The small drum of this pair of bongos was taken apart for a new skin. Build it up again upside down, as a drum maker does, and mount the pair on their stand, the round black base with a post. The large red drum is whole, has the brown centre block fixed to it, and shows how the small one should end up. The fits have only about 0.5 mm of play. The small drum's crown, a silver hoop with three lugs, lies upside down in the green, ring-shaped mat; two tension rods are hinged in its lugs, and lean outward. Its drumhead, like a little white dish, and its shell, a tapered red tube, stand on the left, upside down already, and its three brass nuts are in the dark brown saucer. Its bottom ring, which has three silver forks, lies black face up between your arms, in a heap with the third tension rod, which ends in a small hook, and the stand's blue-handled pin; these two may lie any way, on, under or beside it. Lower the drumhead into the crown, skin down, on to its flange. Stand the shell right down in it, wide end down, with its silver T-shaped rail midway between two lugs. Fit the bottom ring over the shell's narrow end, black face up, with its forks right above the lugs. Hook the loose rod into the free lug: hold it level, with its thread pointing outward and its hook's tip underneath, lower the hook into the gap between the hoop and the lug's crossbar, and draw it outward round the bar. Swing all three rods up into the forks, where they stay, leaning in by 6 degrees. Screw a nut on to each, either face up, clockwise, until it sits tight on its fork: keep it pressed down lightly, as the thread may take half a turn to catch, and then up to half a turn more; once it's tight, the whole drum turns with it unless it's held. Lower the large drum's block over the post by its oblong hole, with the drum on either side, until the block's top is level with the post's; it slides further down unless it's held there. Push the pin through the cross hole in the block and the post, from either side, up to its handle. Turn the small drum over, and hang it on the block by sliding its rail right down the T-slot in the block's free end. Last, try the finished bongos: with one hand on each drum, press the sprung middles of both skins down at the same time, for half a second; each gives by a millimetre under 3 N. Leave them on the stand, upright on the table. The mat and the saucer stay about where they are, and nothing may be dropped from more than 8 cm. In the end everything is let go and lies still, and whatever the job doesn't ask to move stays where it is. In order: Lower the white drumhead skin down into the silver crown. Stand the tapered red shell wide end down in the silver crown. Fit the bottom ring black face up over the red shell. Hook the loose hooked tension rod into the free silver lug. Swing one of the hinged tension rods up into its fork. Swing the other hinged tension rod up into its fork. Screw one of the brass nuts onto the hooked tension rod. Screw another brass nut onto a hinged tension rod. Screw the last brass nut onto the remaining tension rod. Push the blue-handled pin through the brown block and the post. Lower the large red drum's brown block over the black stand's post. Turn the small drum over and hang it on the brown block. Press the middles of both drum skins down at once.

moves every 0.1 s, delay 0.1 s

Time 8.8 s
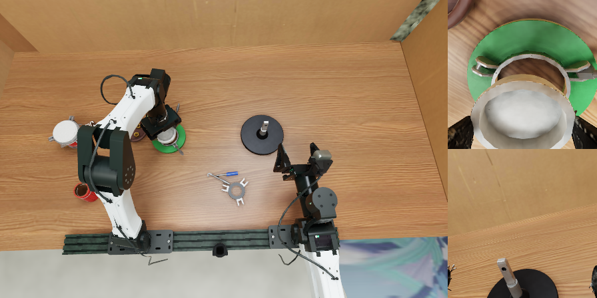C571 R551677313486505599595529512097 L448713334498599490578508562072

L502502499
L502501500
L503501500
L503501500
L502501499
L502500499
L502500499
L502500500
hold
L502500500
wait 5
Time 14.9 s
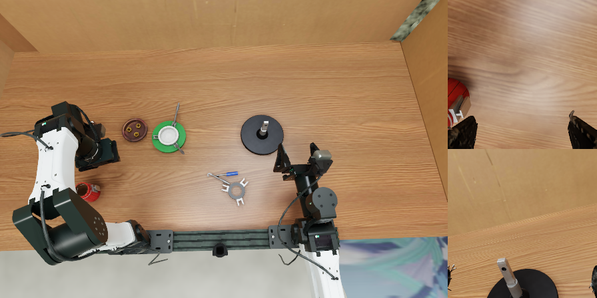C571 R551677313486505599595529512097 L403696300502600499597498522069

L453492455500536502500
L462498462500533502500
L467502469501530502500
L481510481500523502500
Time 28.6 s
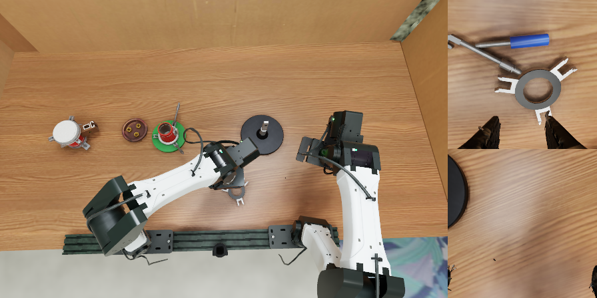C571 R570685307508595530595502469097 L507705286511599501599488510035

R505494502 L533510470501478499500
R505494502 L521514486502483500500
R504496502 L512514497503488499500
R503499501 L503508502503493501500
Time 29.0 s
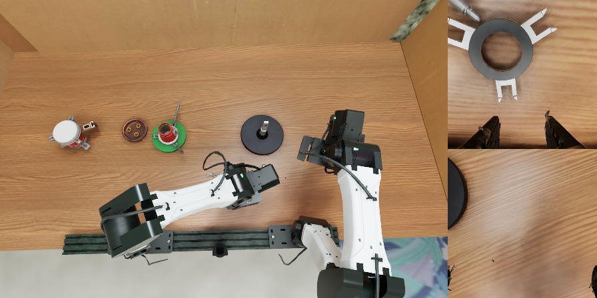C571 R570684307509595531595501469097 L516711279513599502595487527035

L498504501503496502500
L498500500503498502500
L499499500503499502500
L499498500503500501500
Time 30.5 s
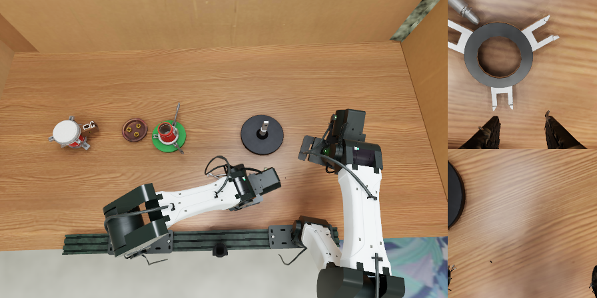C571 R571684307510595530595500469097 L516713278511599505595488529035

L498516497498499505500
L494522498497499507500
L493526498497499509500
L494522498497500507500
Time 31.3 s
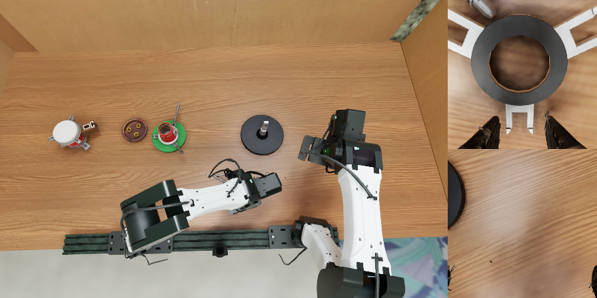C571 R571684307510595530595500469097 L513722276500600501595500530035

L500505500
L499505500
L499505499
L499505499
L499505500
L499504500
L499502500
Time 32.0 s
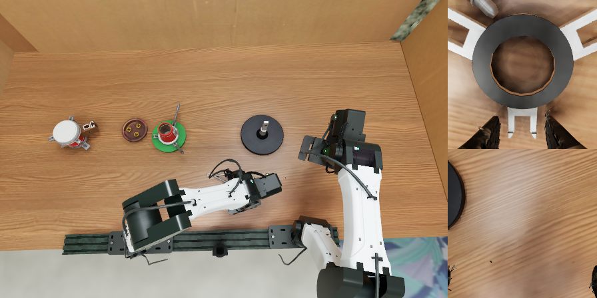C571 R571684307510595530595500469097 L513723276499600500595501530035

hold
hold
hold
L500500500500500500465
L500500500500500500465
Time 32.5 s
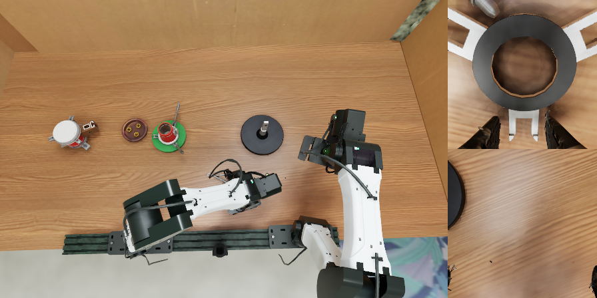C571 R571684307510595530595500469097 L512723276499600500595501530019

L500500500500500500482
L500500500500500500482
L500500500500500500482
L505483505501499498490
L509467509502498495490
L511449511502498493490
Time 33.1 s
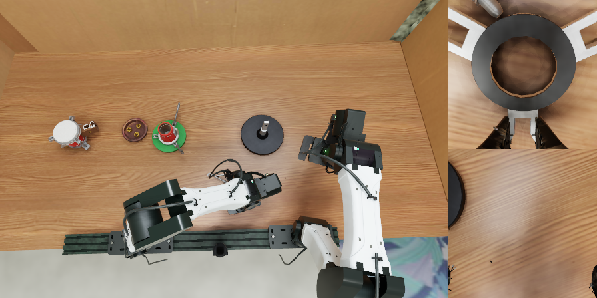C571 R571684307510595530595500469097 L511722276496600499595504530019

L514434512503498490490
L494435523504495491490
L474445533504493493490
L457462543504491496490
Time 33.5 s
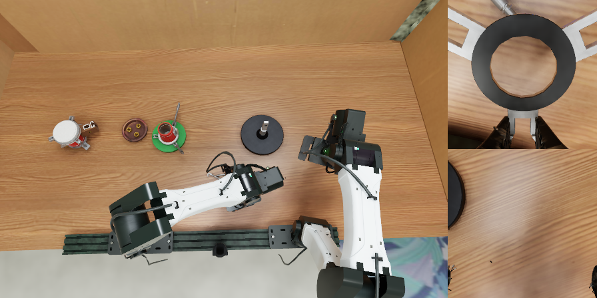C571 R571684307510595530595500469097 L508707280498600500593502536019

L451475548504493497490
L445485547503495499490
L443488547502496500490
L443485547503496499490
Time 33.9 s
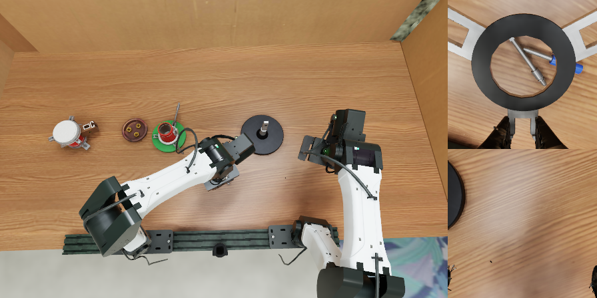C571 R571684307510595530595500469097 L491702296499600502587500549019

L443482548504496499490
L443480548505496498490
L445479549505497498490
L450477550506498497490
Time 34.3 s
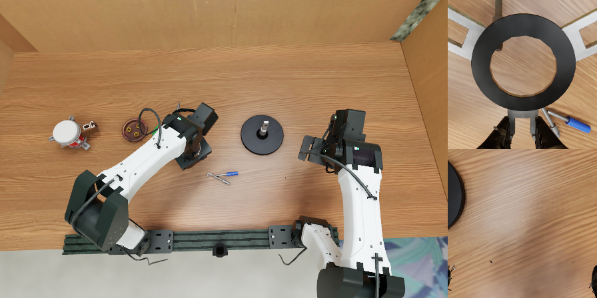C571 R571684307510595530595500469097 L470700311498600501581501559019

L456476550507498497490
L465488543506499498490
L472499535505500498490
L484508522503502498490
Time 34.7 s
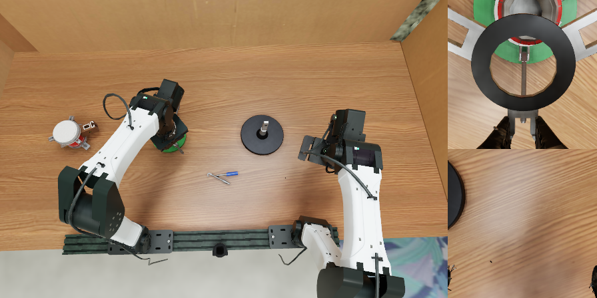C571 R571684307510595530595500469097 L457697323499600505576498565019

L494511516504503498490
L499507508502503498490
L499504501
L498502499
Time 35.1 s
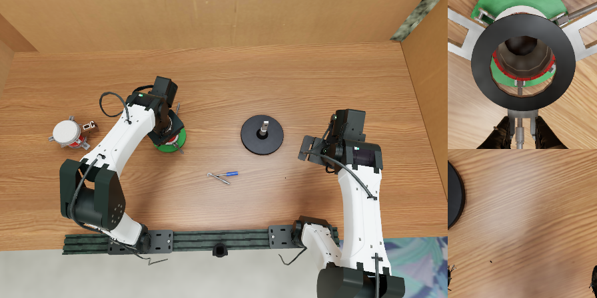C571 R571684307510595530595500469097 L455700327499600508577495564019

hold
hold
hold
hold
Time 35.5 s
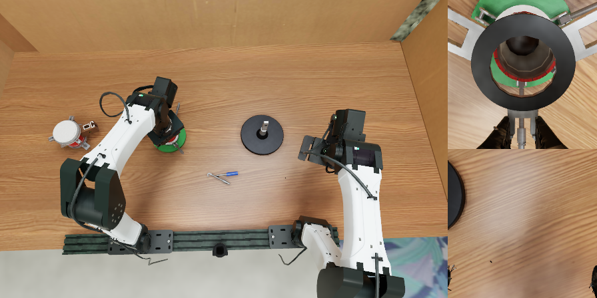C571 R571684307510595530595500469097 L455700327500600508577495563019

hold
hold
hold
hold
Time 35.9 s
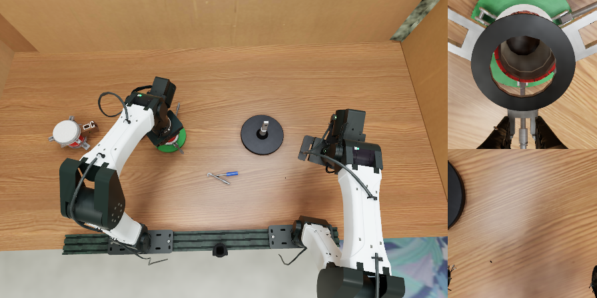C571 R571684307510595530595500469097 L455701327501600508578495563019

hold
hold
L501503501502501501490
L502507501
L502509500
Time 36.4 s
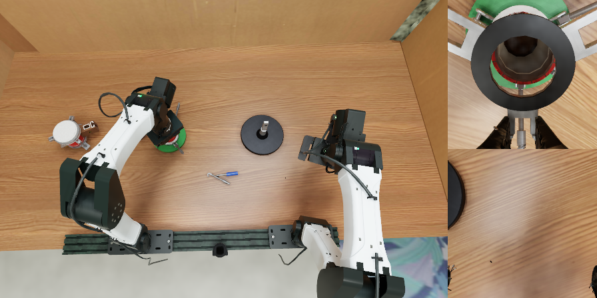C571 R571684307510595530595500469097 L455702327501600509578493563019

L503509500501501501490
L501507503
L498506504500500502490
L498504504
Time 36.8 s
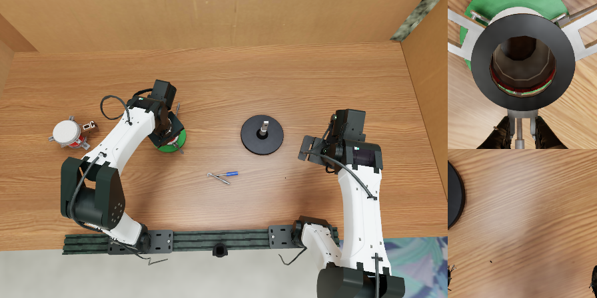C571 R571684307510595530595500469097 L455704328502599510578492562019

L499504503
L499503503
L499502503
L499502503
L499502503
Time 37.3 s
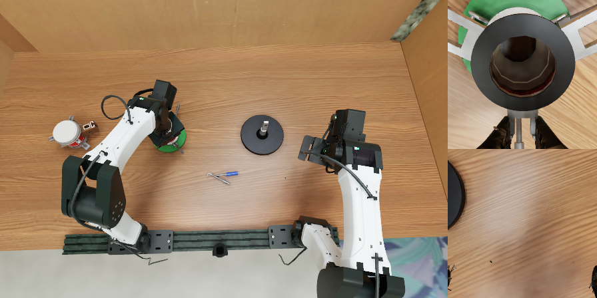C571 R571684307510595530595500469097 L455705328501600510578493562019

L499501503
L499499503
L500497503
L500498503
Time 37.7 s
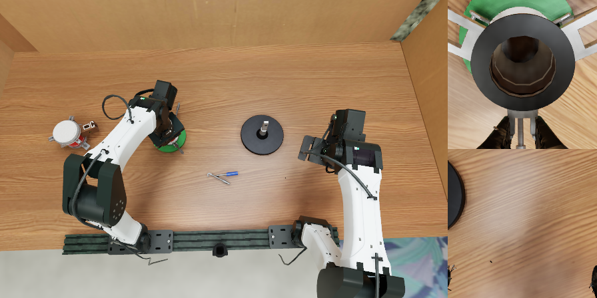C571 R571684307510595530595500469097 L455705328501600509578494562019

L500498503
L500498503
L500498503
L500498502
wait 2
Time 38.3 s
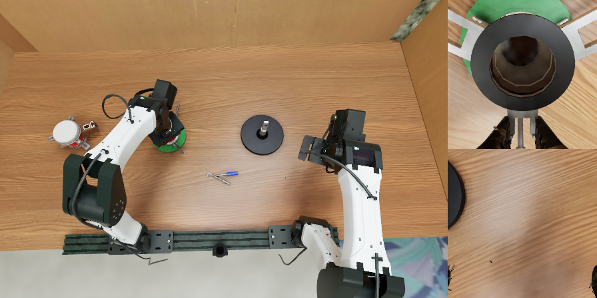C571 R571684307510595530595500469097 L454705329500600510578494562019

hold
L501500499495500499490
L501501497491500500490
L502504497490500500490
L502505498491500499490
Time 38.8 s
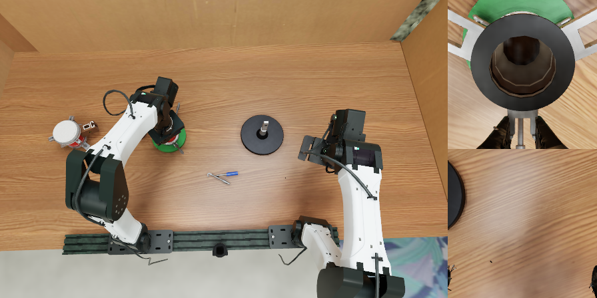C571 R571684307510595530595500469097 L455705329498600503578499563019

L501506497494500499490
L501505497496500499490
L500501497
L500501497
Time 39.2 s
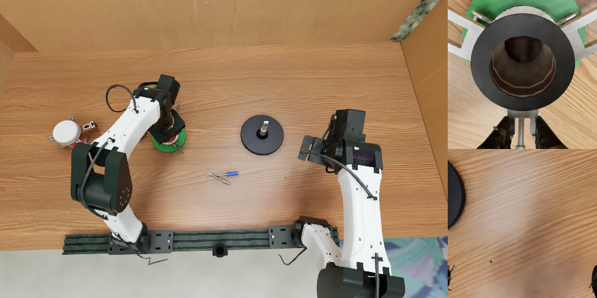C571 R571684307510595530595500469097 L455706329498600499578502562019

L500501497
L501501498
L501501498
hold
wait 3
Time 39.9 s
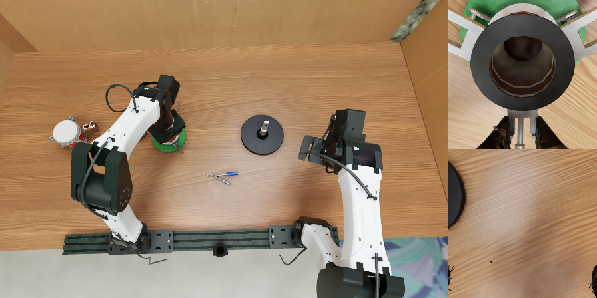C571 R571684307510595530595500469097 L455706329499600499578501563020

hold
R490502501500495500460 L500500500500500500514
R480504501500491499460 L500501499500500500513
R462510500499482499460 L500487500501500499511
R450516497498477499469 L500474500503500499500
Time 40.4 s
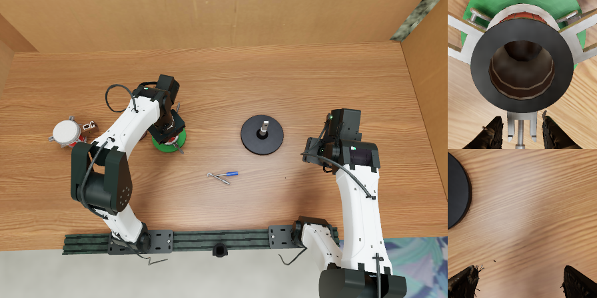C571 R565684309507594532598500479046 L455706328499600498578502563031

R439523492496472499480 L501462502504500499500
R433526490496469498495 L502453504505500499500
R428529490495467498500 L502458505505500499500
R428532489494467497500 L503467505504500499500
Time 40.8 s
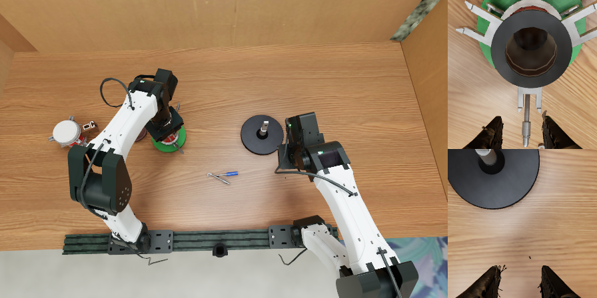C571 R541689308494595532598500518027 L455696328498600496578504563031

R429533488493467496500 L502480502503500499500
R430532487494466495500 L502487502503500499500
R430529488495464495500 L501491501
R427524491497463497500 L501492500
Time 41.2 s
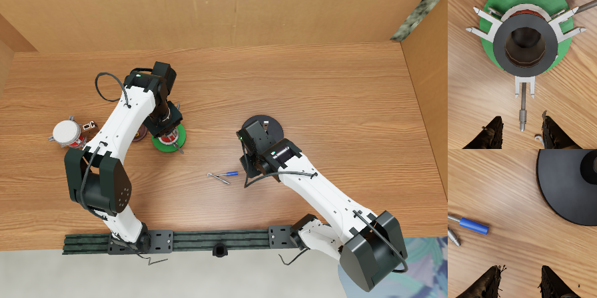C571 R517700305489597522584497554027 L455693329499600496578503563031

R428519494498463498500 L501492500
R431519493497464498500 L501492500
R443520493497469498500 L501492500
R453521493498473499500 L501493500
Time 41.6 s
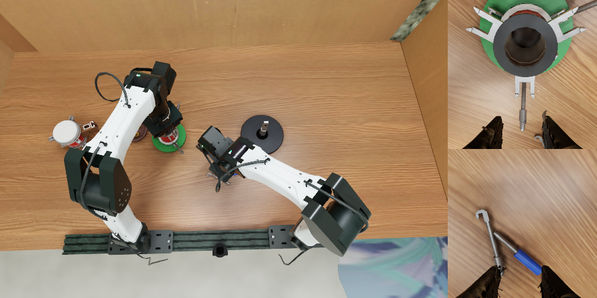C571 R494708304485598515559497581027 L455693329499600496578503563031

R472522493498482500500 L501493501
R485523493499489500500 L501496500
R494516493499494500500
R500512491498496499500
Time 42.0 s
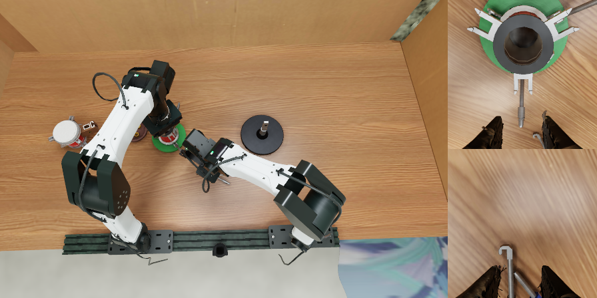C571 R486713305481597514548496588027 L455691329499600499578501563031

R504511489497497498500
R504511489496498498500
R504510489496498498500
R504510489496498498500
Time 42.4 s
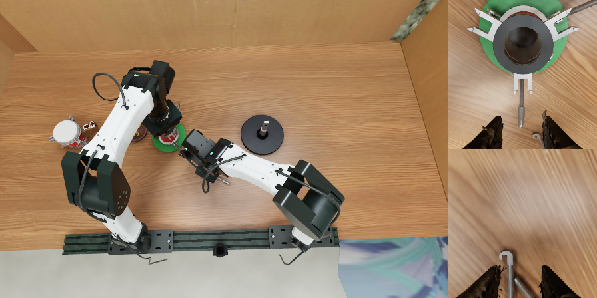C571 R486713305481597514548497588027 L455691329499600499578501563031

R503509491497498498500
R502506493
R501502497
hold
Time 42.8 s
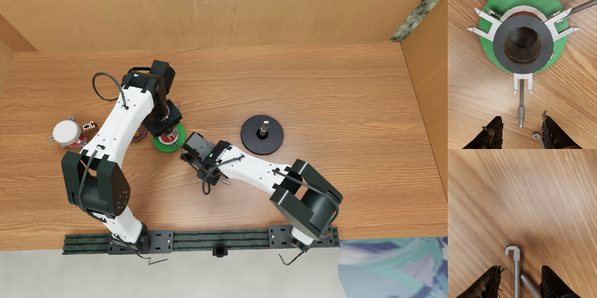C571 R487715302483598511546498589027 L455691329499600499578501563031

hold
hold
R492498502502501503500
R483496503503502506500
R488504501501502503500
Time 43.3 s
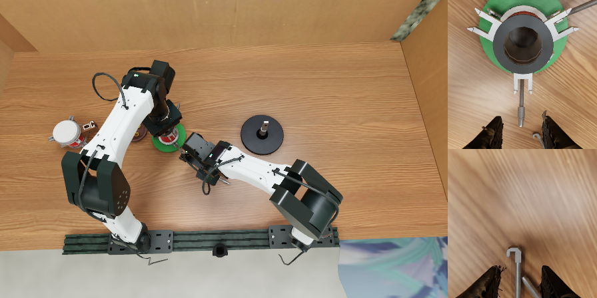C571 R484715303479597513545498589027 L455691329499600499578501563031

R497514498498502499500
R503519498496503496500
R504519498496503496500
R504517498496503496500
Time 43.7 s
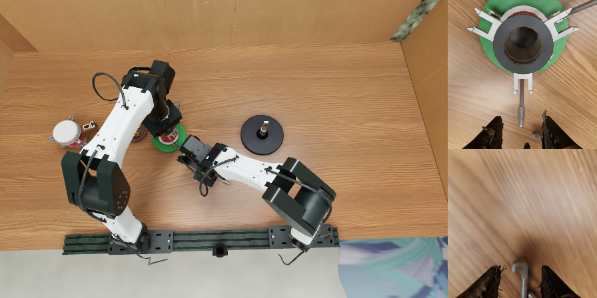C571 R484720302483598510545499589027 L455691329499600499578501563031

R504515498497503496500
R503510499498503498500
R502506500499503499500
R501502501
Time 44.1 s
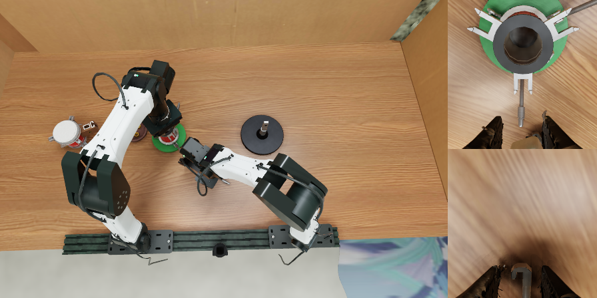C571 R486724301486599507545500589027 L455691329499600499578501563031

R500502501
hold
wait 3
R500501501500502500474
R500500501500501500474
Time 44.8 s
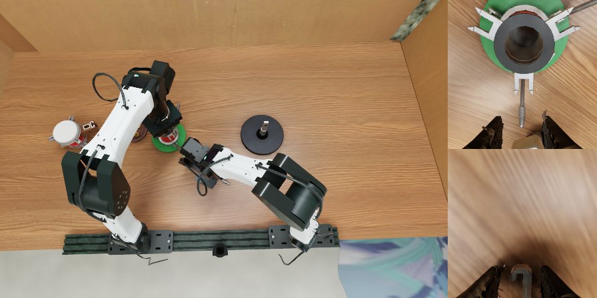C571 R486724301486599507546500589014 L455691329499600498578502563031

R500500501500501500487
R500500501500501500487
R500500501500500500487
R496482505502501502490
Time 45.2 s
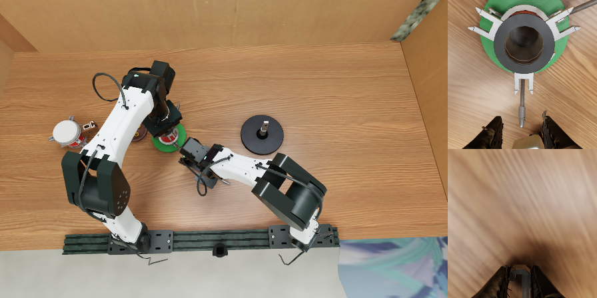C571 R486724301486599507547500588014 L455691329499600498578502563031

R492464510503501504490
R493445512502504505490
R492429514502508508490
R493439513495519510490
